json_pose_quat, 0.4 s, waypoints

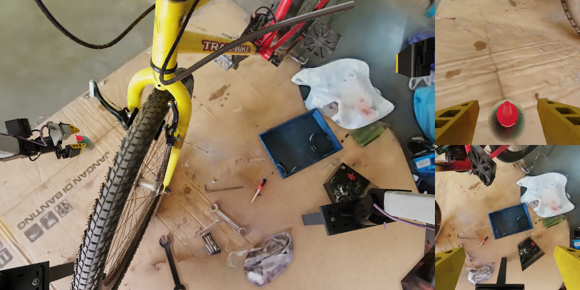R 275 -503 657, 48 0 -88, 1 -100 0, 94. L 453 369 96, 28 -83 -48, -94 -33 2, 62. Camera 38 1 1061, 30 -14 -94, -19 -98 9
{"right": {"position": [0.275, -0.503, 0.657], "rotation": [0.002, -0.969, -0.003, -0.247], "gripper": 0.094}, "left": {"position": [0.453, 0.369, 0.096], "rotation": [0.302, 0.707, -0.491, 0.410], "gripper": 0.062}}

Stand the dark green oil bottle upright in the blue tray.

{"left": {"position": [0.453, 0.369, 0.097], "rotation": [0.303, 0.706, -0.491, 0.411], "gripper": 0.011}}
